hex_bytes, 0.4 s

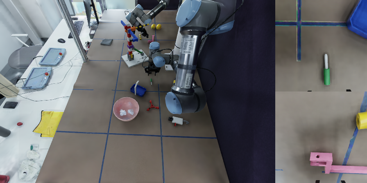R 103 938 1471, 69 72 -8, 6 6 100, 37. L 116 931 851, 0 100 0, -100 0 -1, 57. Camera 1016, -1 82 58, 100 2 0

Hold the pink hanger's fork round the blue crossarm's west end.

81881E80A8387C786792D80080080080080080058D
